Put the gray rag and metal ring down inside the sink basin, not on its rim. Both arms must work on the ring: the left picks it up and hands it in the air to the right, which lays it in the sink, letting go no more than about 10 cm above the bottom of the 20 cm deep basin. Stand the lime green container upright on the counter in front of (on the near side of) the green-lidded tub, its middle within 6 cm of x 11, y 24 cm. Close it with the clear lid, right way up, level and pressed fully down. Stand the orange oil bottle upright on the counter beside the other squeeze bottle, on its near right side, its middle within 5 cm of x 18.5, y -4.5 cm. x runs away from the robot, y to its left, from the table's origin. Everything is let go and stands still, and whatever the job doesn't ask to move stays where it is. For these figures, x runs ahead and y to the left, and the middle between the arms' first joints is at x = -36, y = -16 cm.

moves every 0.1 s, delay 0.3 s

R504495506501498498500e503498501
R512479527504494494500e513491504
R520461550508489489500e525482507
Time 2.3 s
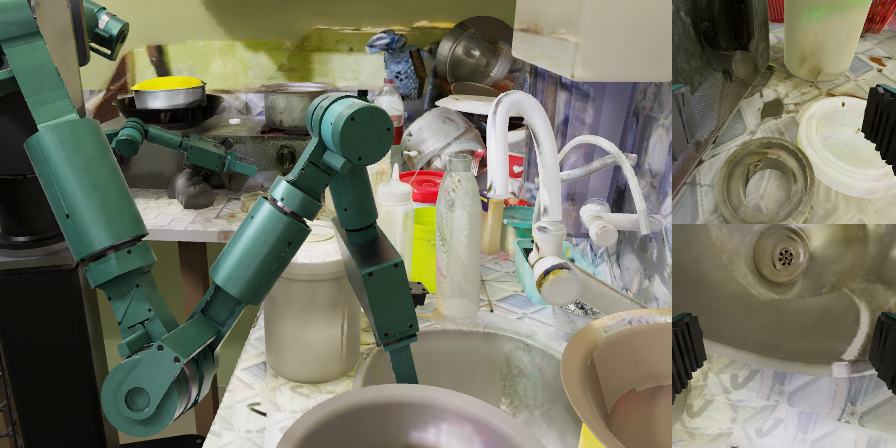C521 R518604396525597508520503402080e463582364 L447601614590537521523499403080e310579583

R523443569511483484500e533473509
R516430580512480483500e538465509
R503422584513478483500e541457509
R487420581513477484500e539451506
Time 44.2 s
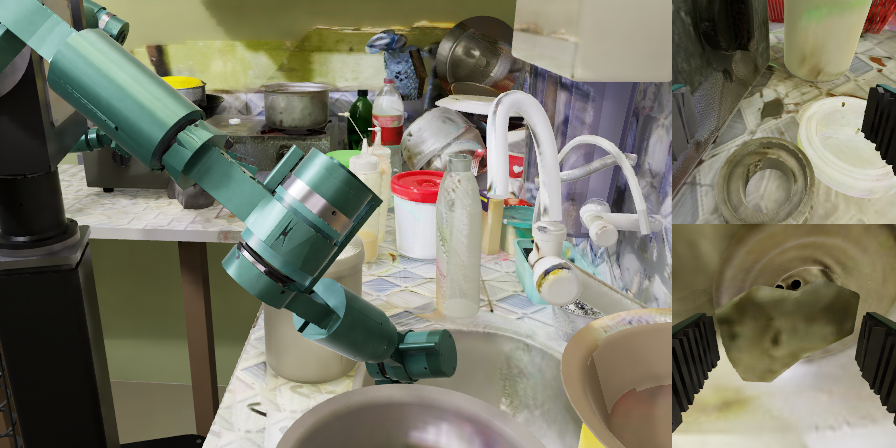C521 R544672402541591508501490600066e485552355 L447601614590537521523499403080e310579583

hold
hold
hold
hold
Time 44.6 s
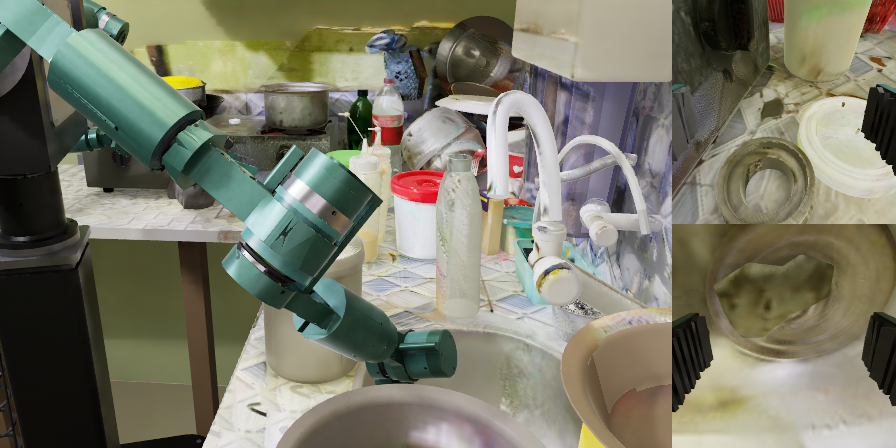C521 R544671403541591509501489599073e485552355 L447601614590537521523499403080e310579583

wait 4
R502494506502501500500e502497501
R508477519507506500500e506489498
R515453536514511501500e510477495
R517430550521514503500e513466490
R513409557526517506500e514457486
R504393560528517509500e511450482
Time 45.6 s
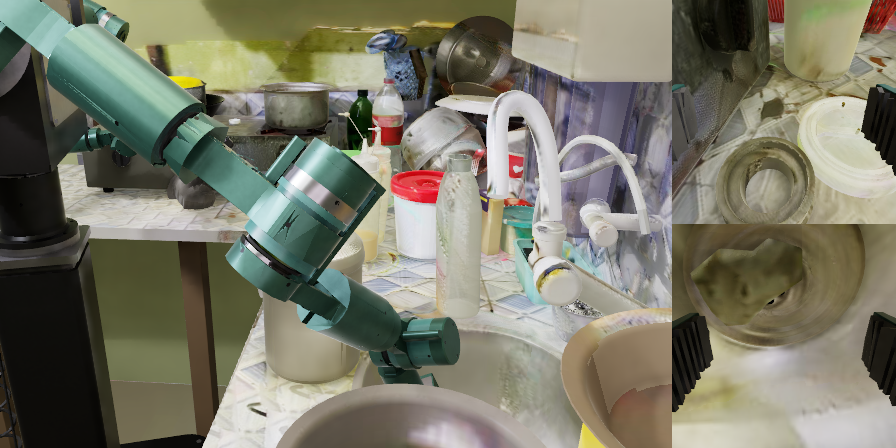C521 R546665408541590514507482598073e487548354 L447601614590537521523499403080e310579583

R491384557529516511500e507448480
R477377553530515514500e502446476
R462379542527512517500e496448474
R449387532524509518500e491453473
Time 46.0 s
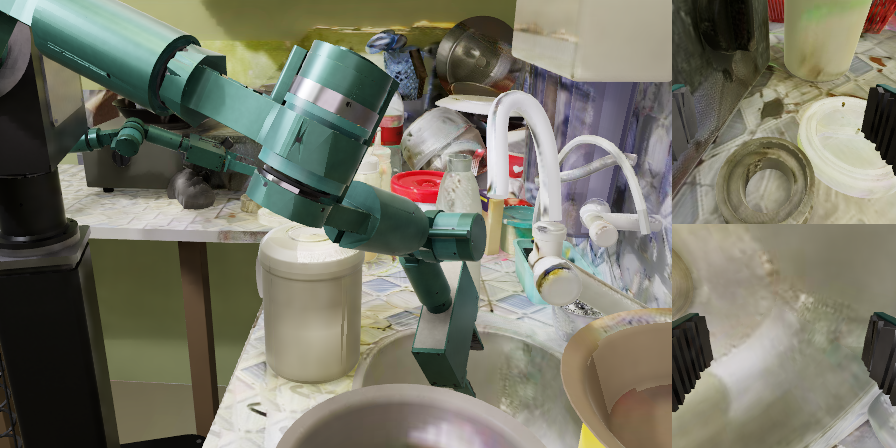C521 R550631431540585535530452583073e492533349 L447601614590537521523499403080e310579583

R442400522520506518500e488460473
R440416512516503517500e486467476
R445434505512502515500e486474479
R458456501507501511500e489483485
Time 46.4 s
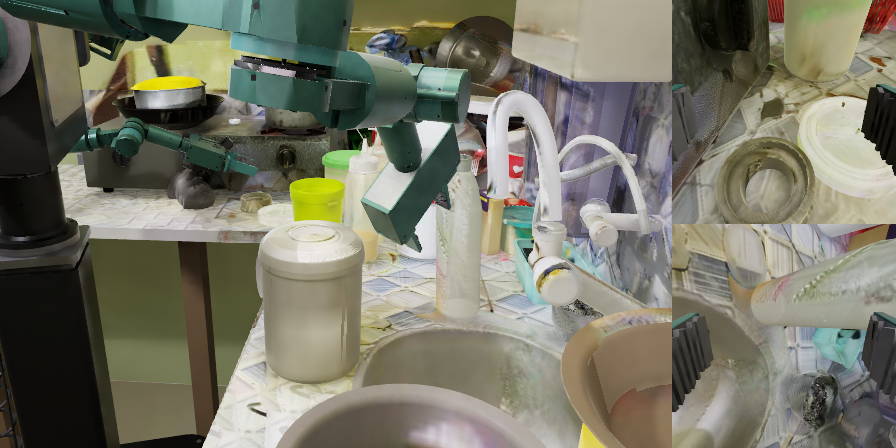C521 R531575452528572564560435547073e490510337 L447601614590537521523499403080e310579583

R474475500504501506500e493491491
R491490499e497497496
R499498499
hold
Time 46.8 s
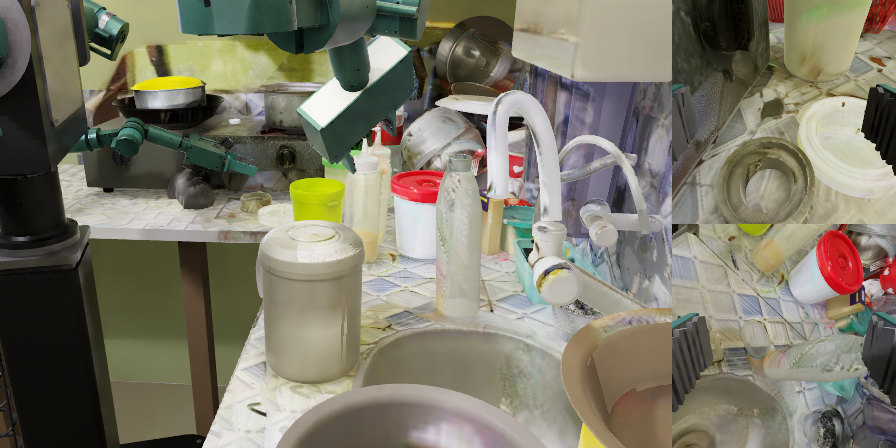C521 R510551455516565574574442535073e485500330 L447601614590537521523499403080e310579583

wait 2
L501502499e502501500
L505505495498500502500e507505501
L509510490496499505500e514510502
L513513485495499506500e520514503
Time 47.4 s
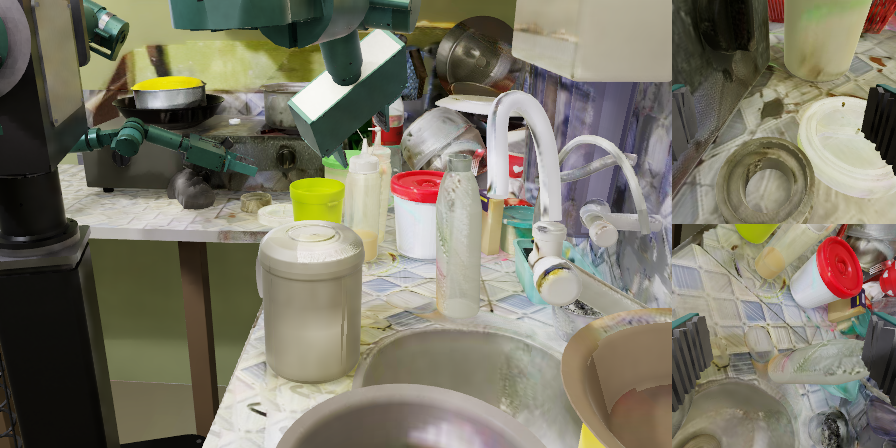C521 R509550454516565575575443534073e484500329 L447601614590537521523499403080e311580583

L514515483495499507500e524515504
L515514481495498508500e530517504
L515513481496497509500e534518505
L513511481496496510500e538518505
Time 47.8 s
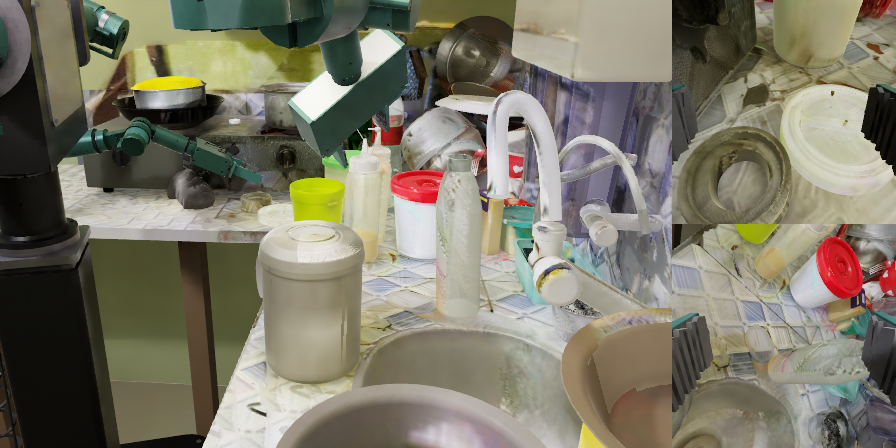C521 R509550454516565575575443534073e484500329 L451606609587545520524495403080e317584584

L511507483497496510500e539516505
L508504487499496509500e539514504
L506501490500495508500e537511504
L503498492500494507500e535509504
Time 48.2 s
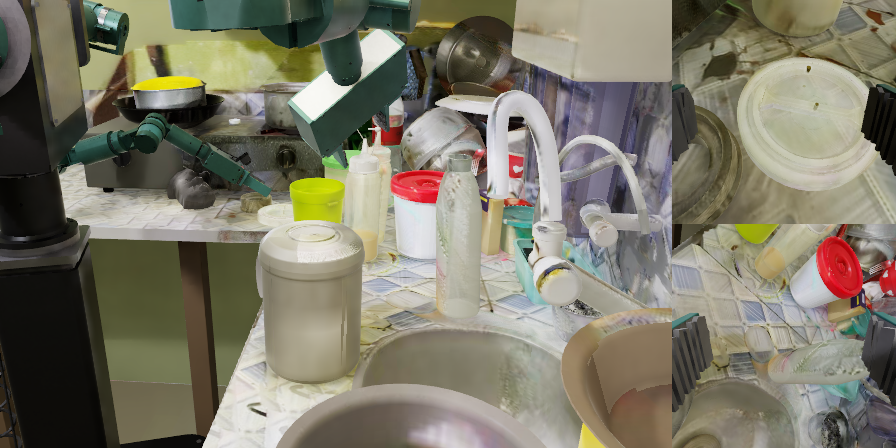C521 R509550454516565575575443534073e484500329 L456612601578559520530493405080e331591585

L501496495501494506500e532507503
L500496498501495505500e527505502
L500496499501496503500e520503502
L500497499e511501501
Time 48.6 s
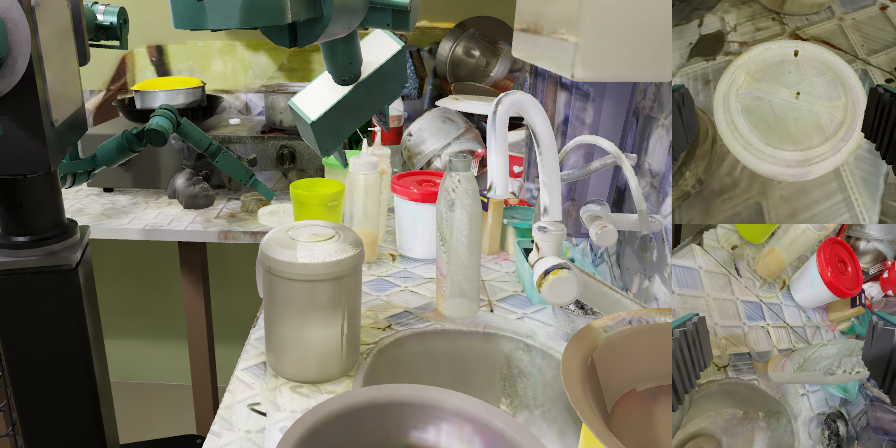C521 R509550454516565575575443534073e484500329 L457612597568568526538497408080e346596587

Le504501500
hold
hold
hold
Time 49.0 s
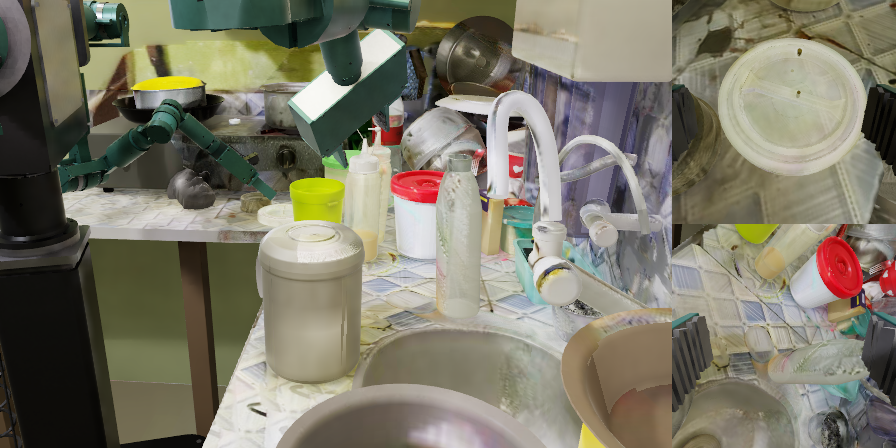C521 R509550454516565575575443534073e484500329 L457611596564570530542499409080e353597587

hold
L505503503500500501460
L509507505500500501460
L509507505500500500460
L508507504500500500466
L507505503500500500477
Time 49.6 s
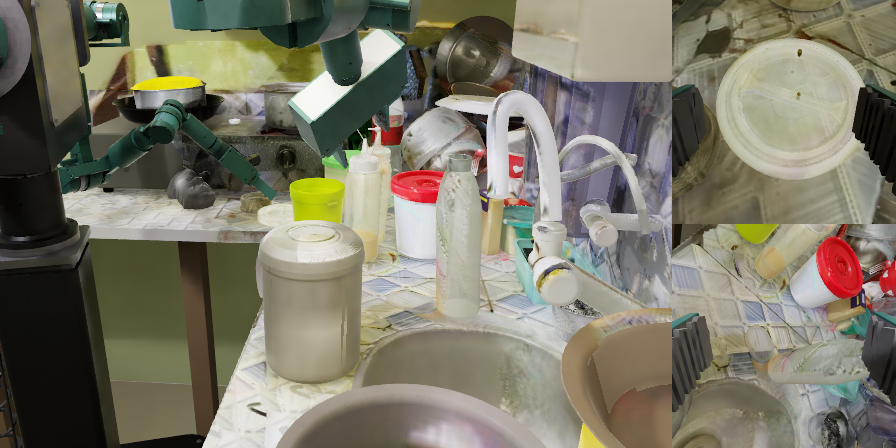C521 R509550454516565575575443534073e484500329 L459612597564571530542500409066e354597588

L506504503500500500488
L506505504500500500495
L505505503
L505504503
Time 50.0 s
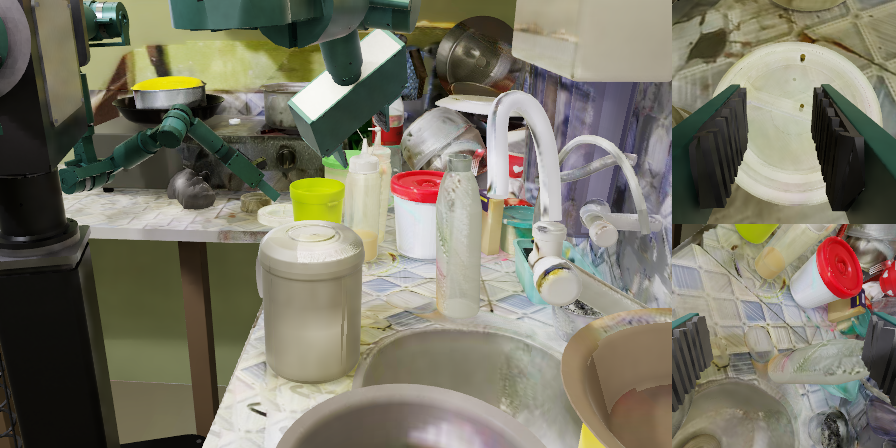C521 R509550454516565575575443534073e484500329 L462615598564571530542500409029e356597589

L505504502
L504503502
L504503502
L503502502
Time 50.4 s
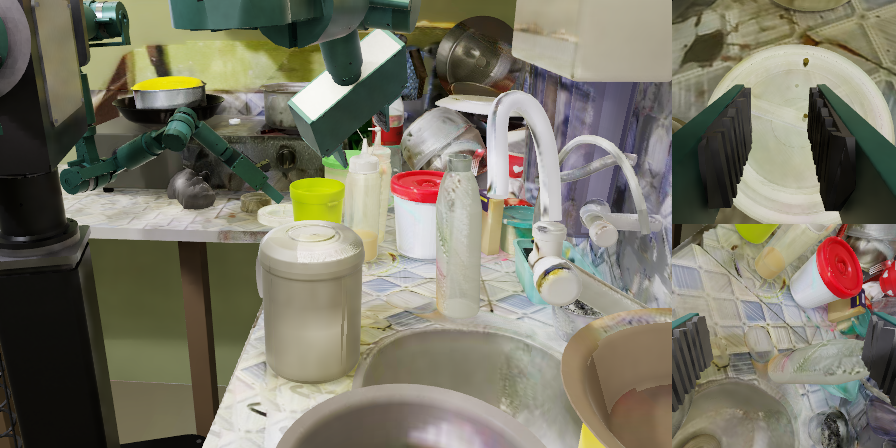C521 R509550454516565575575443534073e484500329 L464617600564571530542500409027e357597591

L503502501
L502502501
L501502501
L501503500
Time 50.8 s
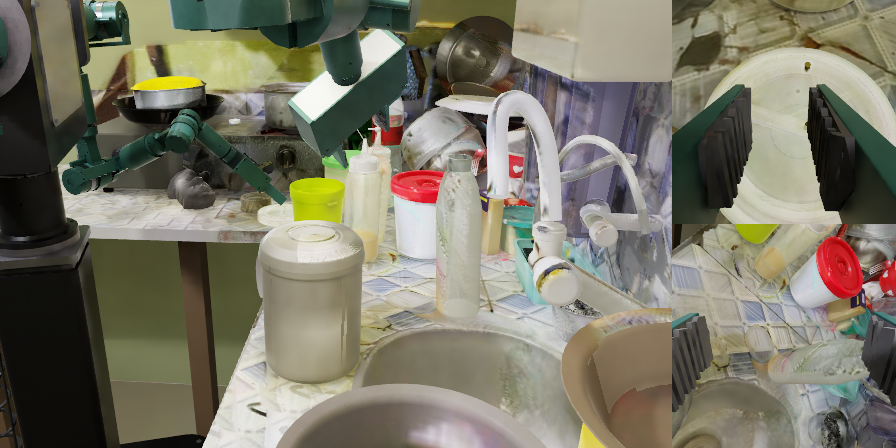C521 R509550454516565575575443534073e484500329 L465618600564571530542500409026e357597591

L500504500
L500504500
L499505500e496500495
L499504500e496500495
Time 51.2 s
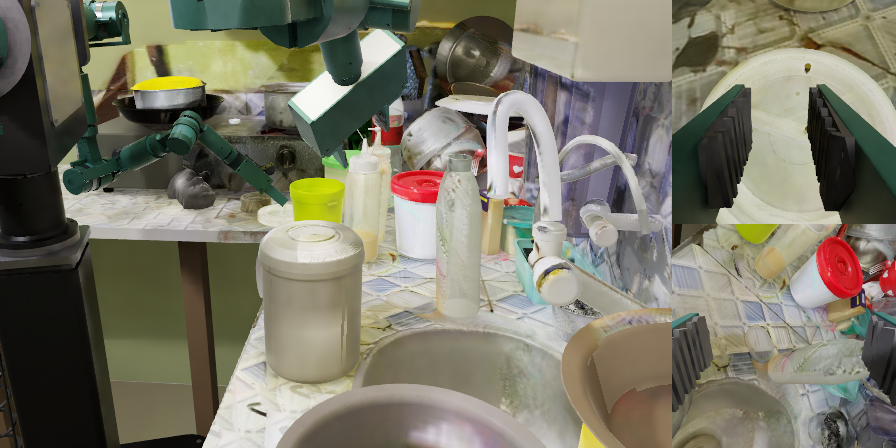C521 R509550454516565575575443534073e484500329 L466619600564571530542500409026e357597591

L500504499
L500504500
L500503500
hold
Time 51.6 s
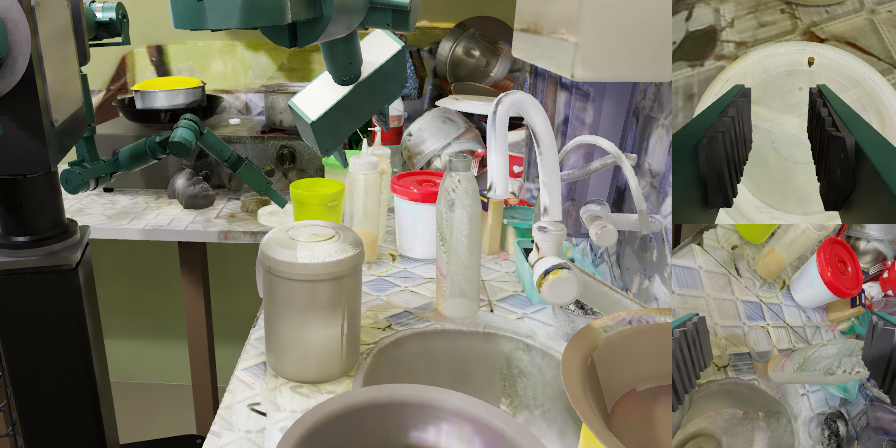C521 R509550454516565575575443534073e484500329 L466620601564571530542500409026e356597591

hold
hold
hold
L495501496
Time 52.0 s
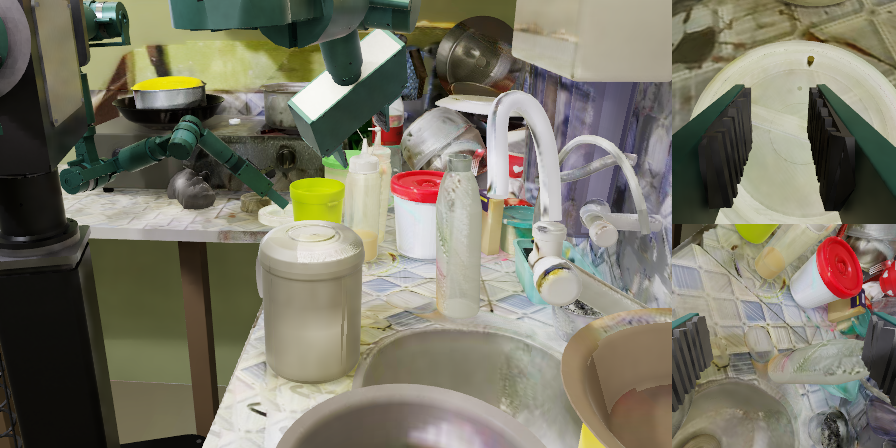C521 R509550454516565575575443534073e484500329 L467621601565570530542500409026e355597590

L490501492
L488502491
L488501491
L488501491
L488502490
L488501490
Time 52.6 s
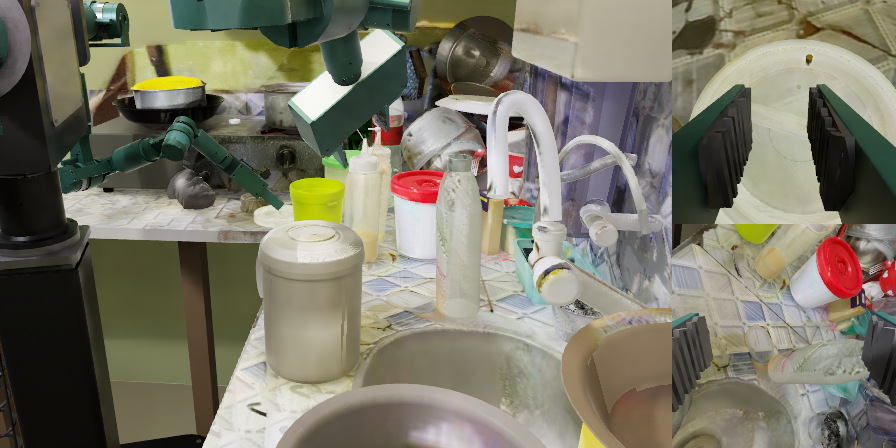C521 R509550454516565575575443534073e484500329 L463621598565570530542500409026e352597589

L489502491
L489502491
L488501491
L488501490e490497502
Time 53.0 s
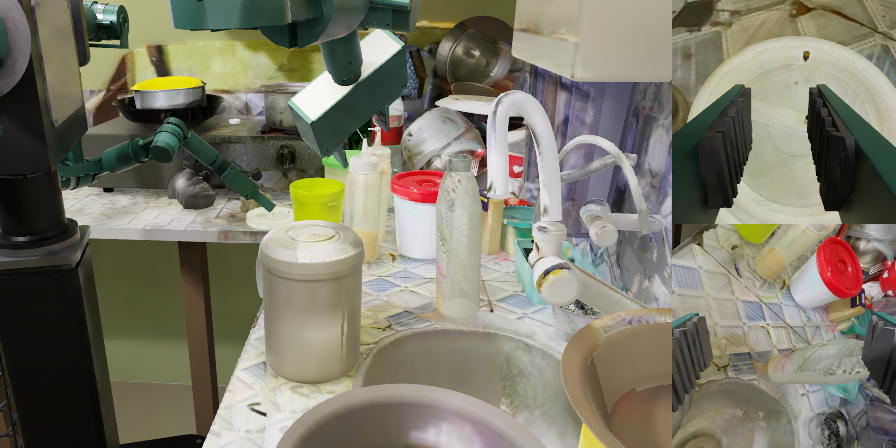C521 R509550454516565575575443534073e484500329 L459621595565570530542500409026e348596587

L488502490e490497504
L488501491
L488501491
L488502491
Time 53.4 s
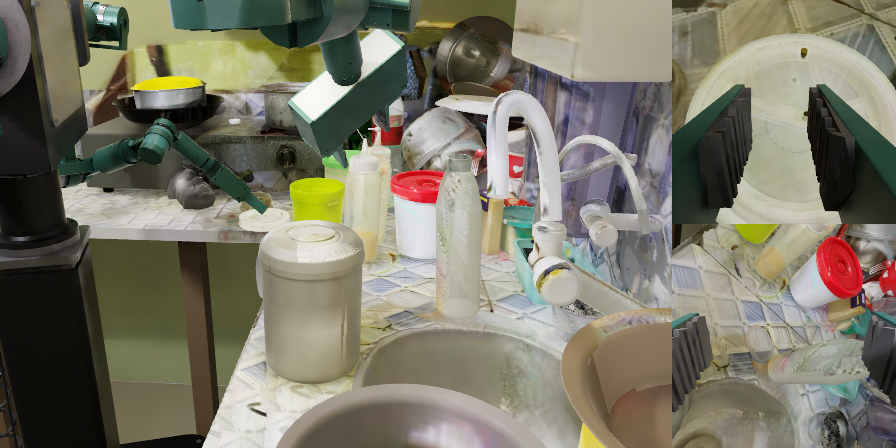C521 R509550454516565575575443534073e484500329 L454621591565570530542500409026e343595585

L489502492
L493501495
L494501495e497499506
L492501493e496499506
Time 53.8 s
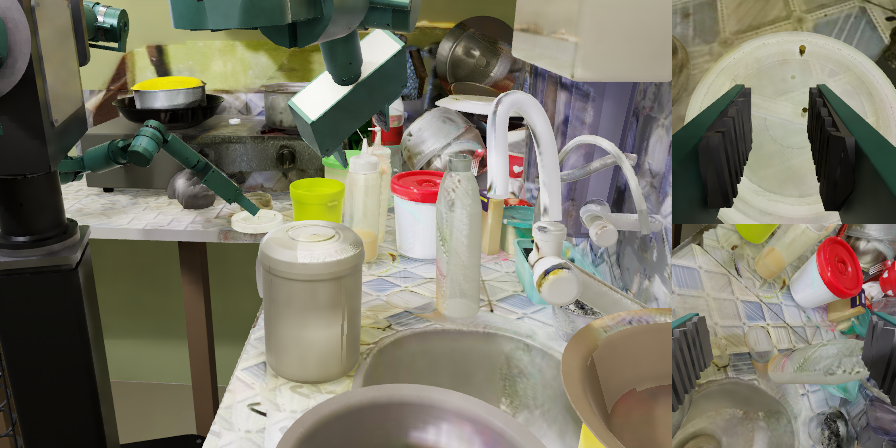C521 R509550454516565575575443534073e484500329 L449621588565570531542500409026e339594584

L491502494
L492502494
L493501495
L494501495
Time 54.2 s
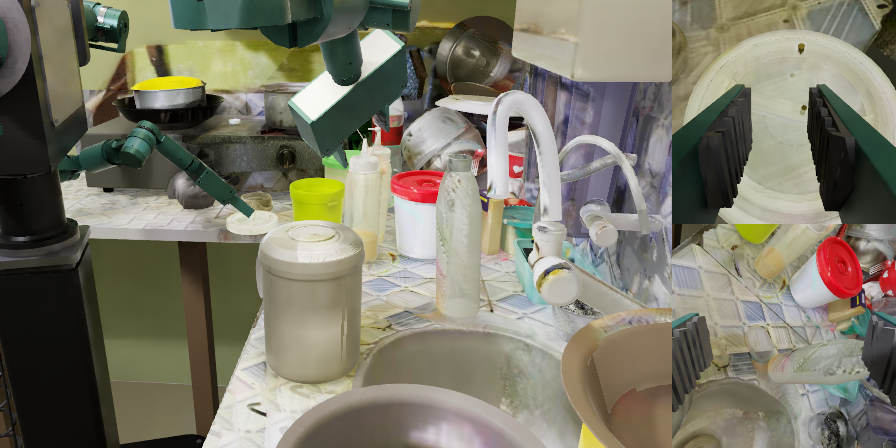C521 R509550454516565575575443534073e484500329 L447621585564570530542500409026e337593585

L494501495
L495501496e498499505
L495501496e499499506
L496501497
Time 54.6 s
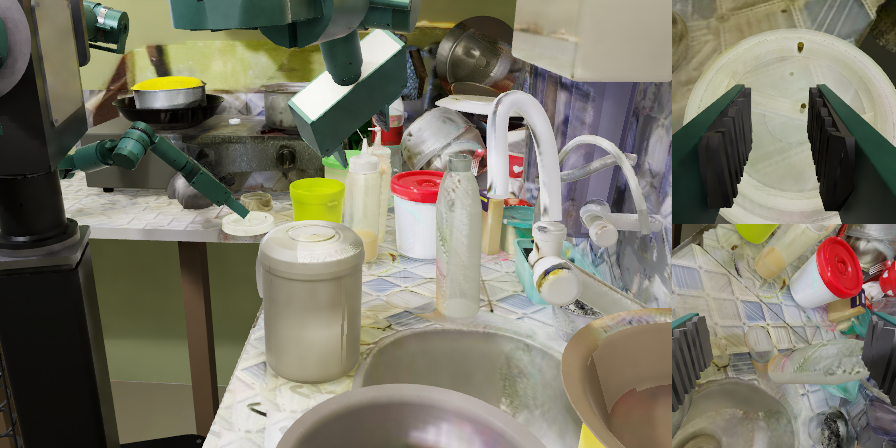C521 R509550454516565575575443534073e484500329 L444621583564570530542500409026e335592584

L496502497
L496502497
L496501497
L496501497
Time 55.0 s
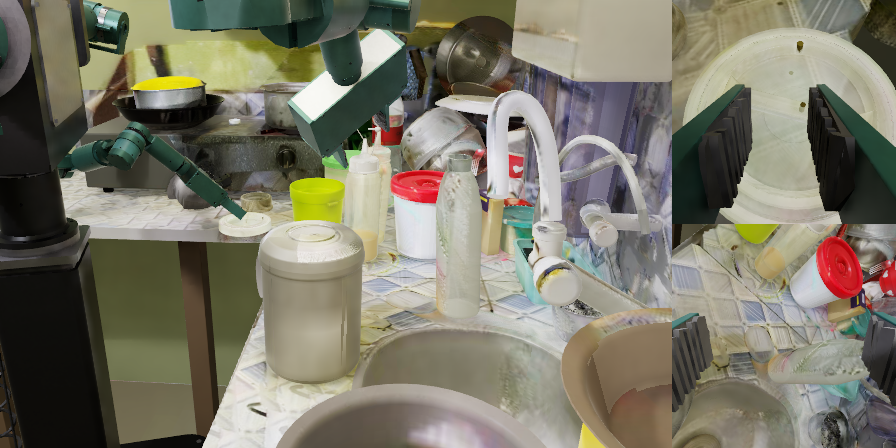C521 R509550454516565575575443534073e484500329 L442621582564570530542500409026e334592585

L496501497
L496501497
L496501497
L496501496e500500505
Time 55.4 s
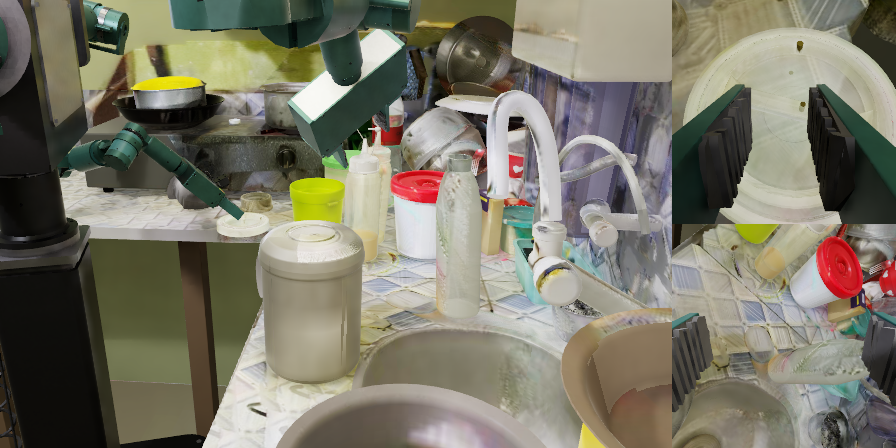C521 R509550454516565575575443534073e484500329 L441621581565570530542500409026e333591585

L496501497e500500506
L496501498
L498501498
L499502499
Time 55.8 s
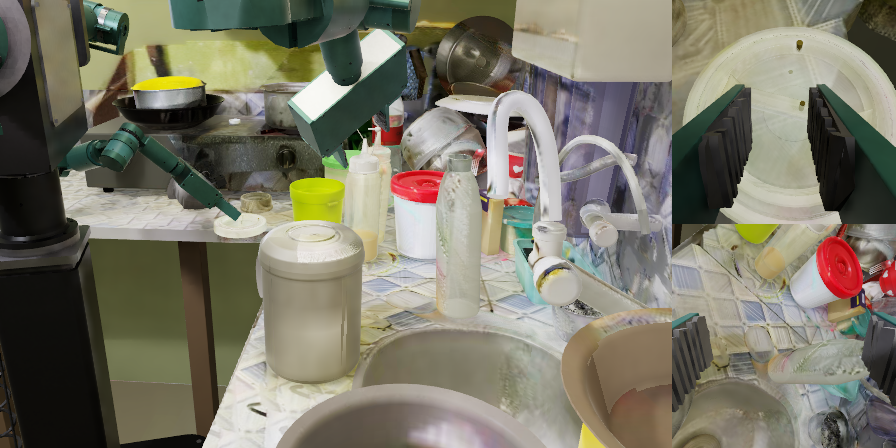C521 R509550454516565575575443534073e484500329 L440621579564570530543500409026e332591585

hold
hold
L499495499500500500510
L499489499500500500510
L500486500500500500505
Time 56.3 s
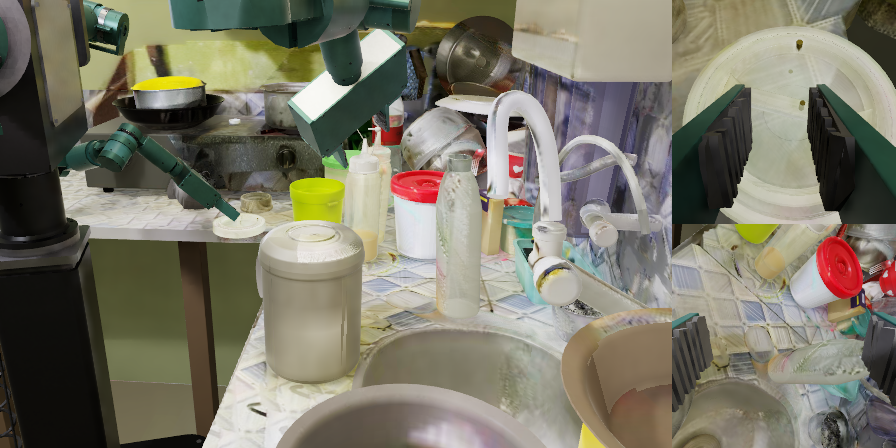C521 R509550454516565575575443534073e484500329 L439621579564570530542500409026e332591586

L501486498
L501487496
L501487495
L502487495e513504496
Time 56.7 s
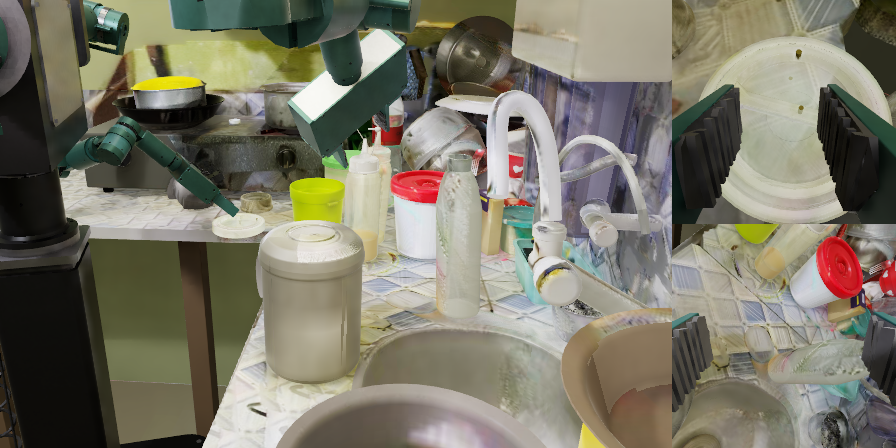C521 R509550454516565575575443534073e484500329 L438617579564571530543500410036e333591584

L502487495e515505498
L502486495
L501488495
L501494497
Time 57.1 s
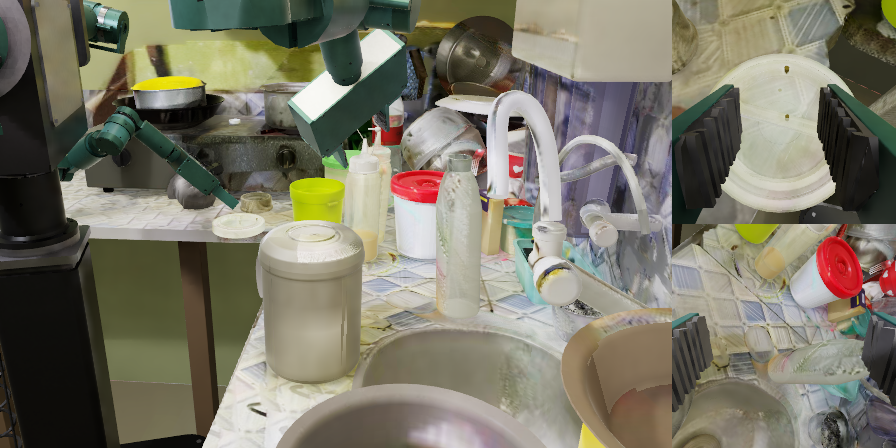C521 R509550454516565575575443534073e484500329 L439612577564571530543500410036e336593581

hold
hold
hold
L502502507500499501500e505502501
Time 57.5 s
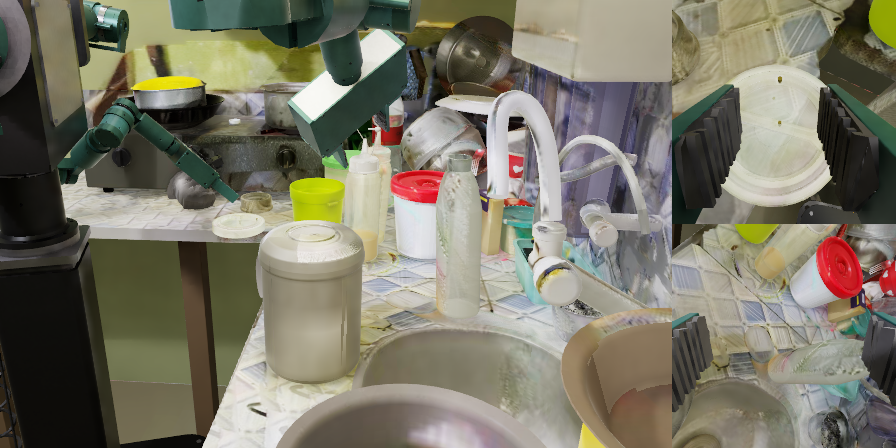C521 R509550454516565575575443534073e484500329 L439608576564571530543500410036e340593578

L509505525501496504500e518505504
L516507545501493506500e535509508
L521505557500490507500e547510511
L521502558497490508500e555508511
L520499553493490508500e558505511
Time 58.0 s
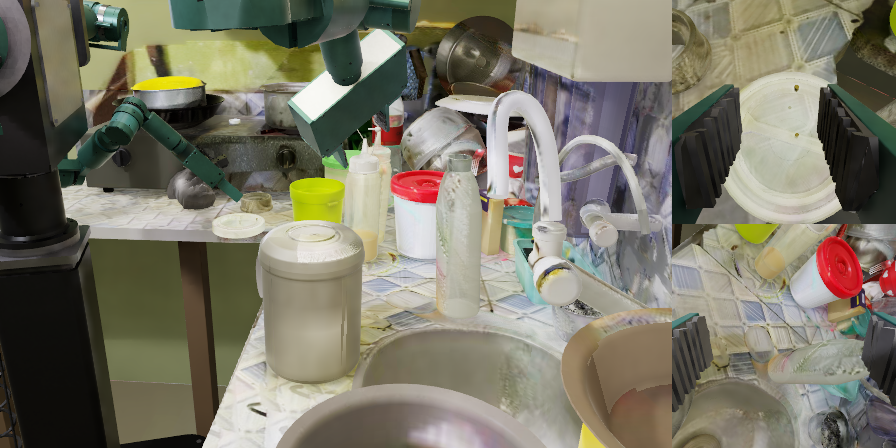C521 R509550454516565575575443534073e484500329 L441609580561572532545502411036e343594579

L518495542491492506500e553501510
L514493528492495503500e541498508
L509495515494498501500e524498505
L504498505e509499502
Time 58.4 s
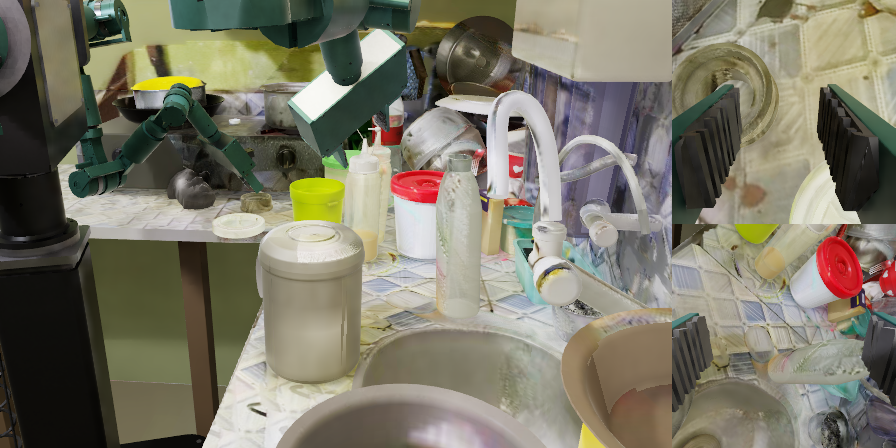C521 R509550454516565575575443534073e484500329 L450611606545582536558504418036e366598583

hold
hold
hold
hold
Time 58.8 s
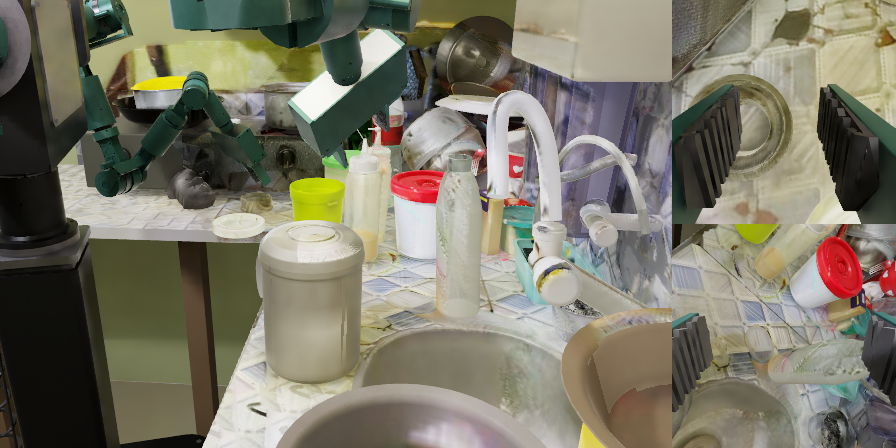C521 R509550454516565575575443534073e484500329 L453609612542585532560500420036e376597585

L500501500500500500510
L500501500500500500510
hold
hold
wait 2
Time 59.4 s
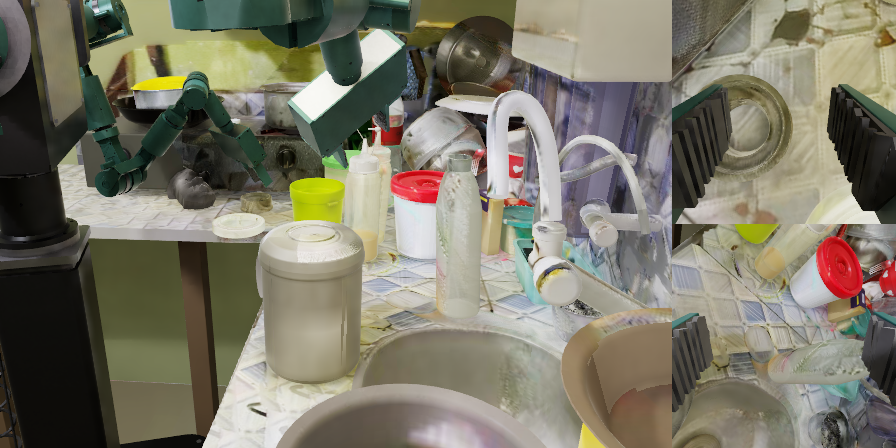C521 R509550454516565575575443534073e484500329 L453609612542585532560500420046e376597585

L501509501e492501500
L502528503e475503501
L500542504e463503501
L496537503e469501501
L497516501e486500500
L499504500
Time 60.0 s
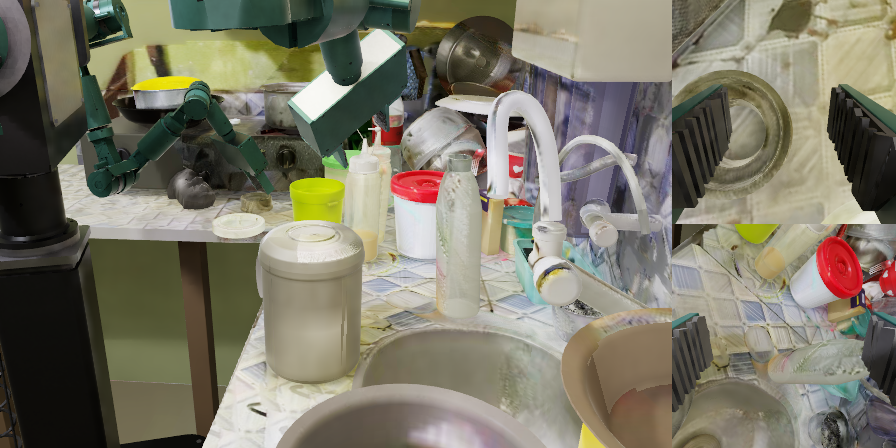C521 R509550454516565575575443534073e484500329 L454617612543585532560500420046e371598586

hold
hold
hold
L500500500500500500460
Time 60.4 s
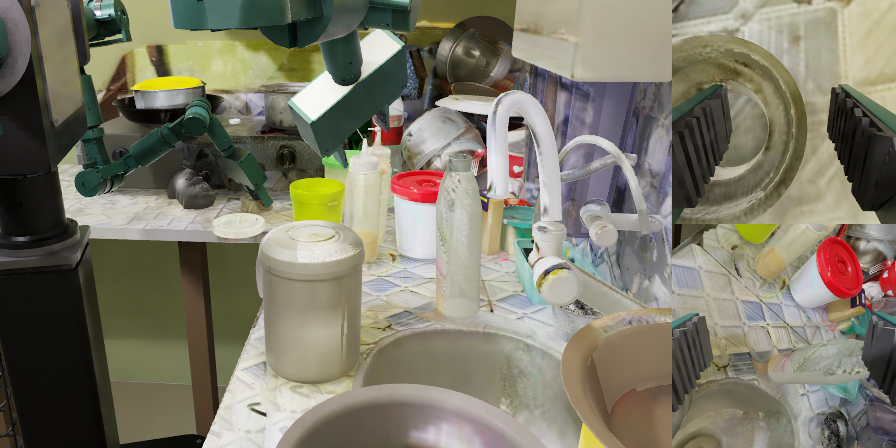C521 R509550454516565575575443534073e484500329 L453624613542585532560500420046e364598586

L500500500500500500460
L500500500500500500464
L500500500500500500475
L500500500500499500477
L499500500500499500478
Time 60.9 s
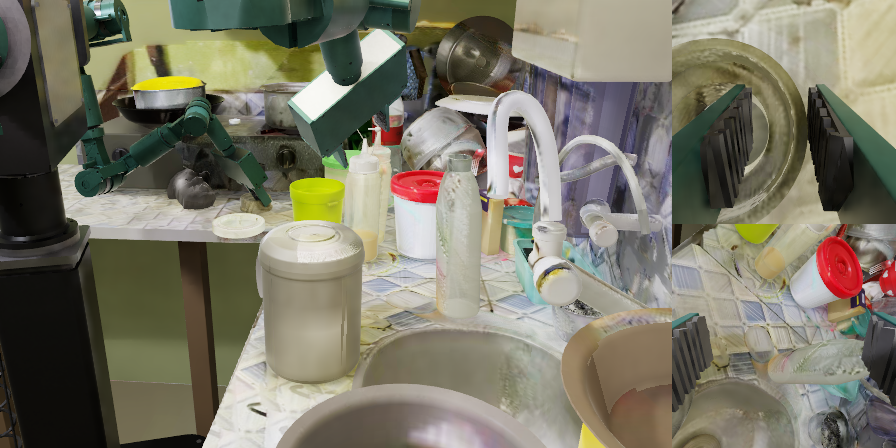C521 R509550454516565575575443534073e484500329 L453623613543585532560500420025e364598586

L499500500500500500478
L501494498
L501489496
L502486496
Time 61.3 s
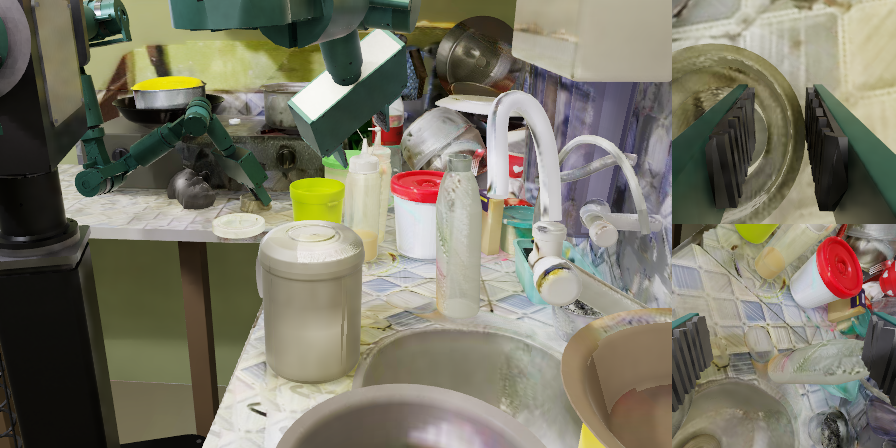C521 R509550454516565575575443534073e484500329 L453623613543585532560500420023e364598586

L502486497
L502486497
L502486496
L502486496
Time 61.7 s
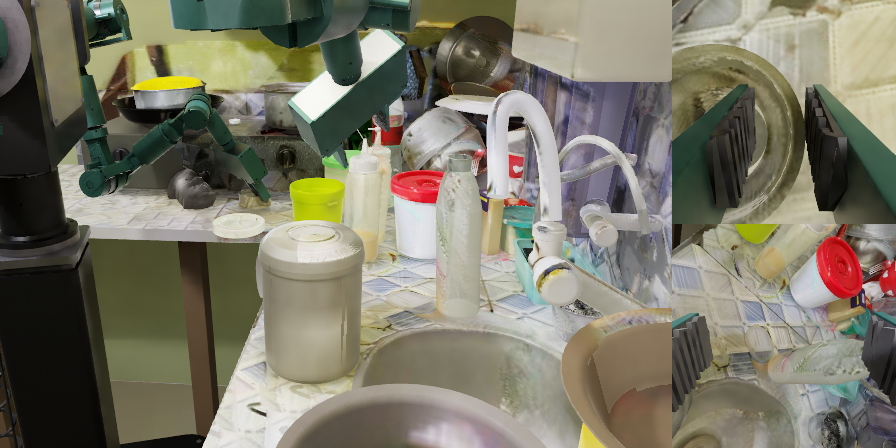C521 R509550454516565575575443534073e484500329 L453619612542585532561500420023e368598585

L502488496e511499505
L501493498e506499506
L501498501
hold
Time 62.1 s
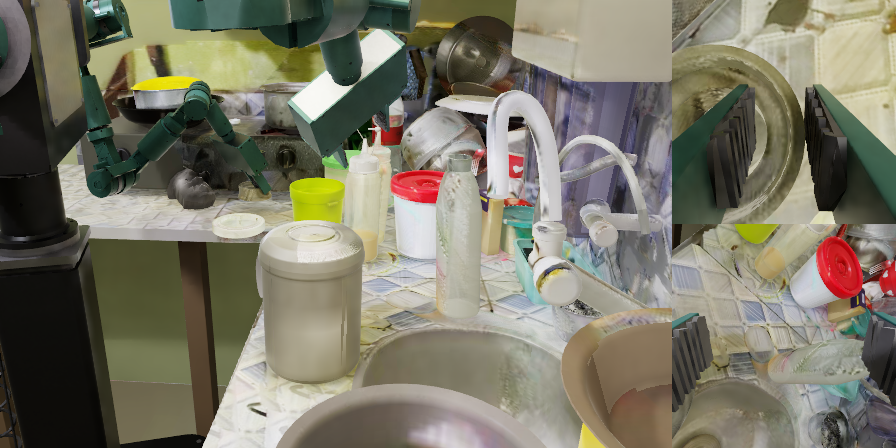C521 R509550454516565575575443534073e484500329 L454614610542585532560500420023e372598585

hold
L500499500502501500490e499500500
L501501501506504501490e495500500
L502502502512508502490e489501500
L502502501519512504490e483501499
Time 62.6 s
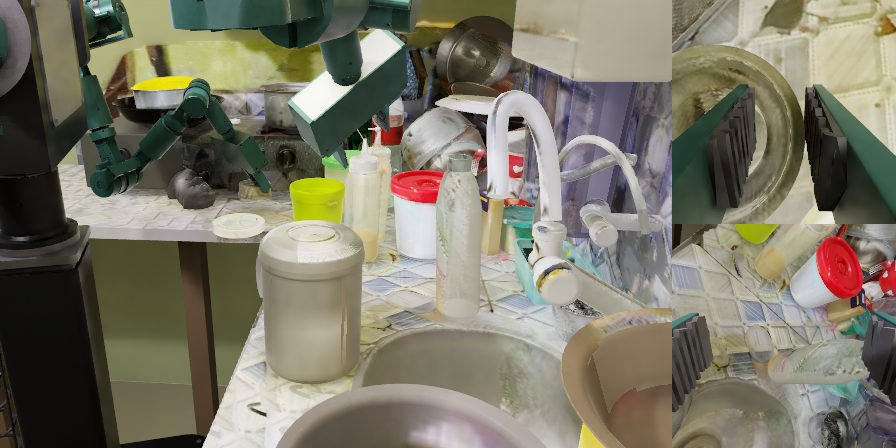C521 R509550454516565575575443534073e484500329 L454613609542585532560500420023e373597586

L503502497524517505490e479501499
L505499490527521505490e474500500
L506496481531525505490e471499499
L507494469534529505490e468498499
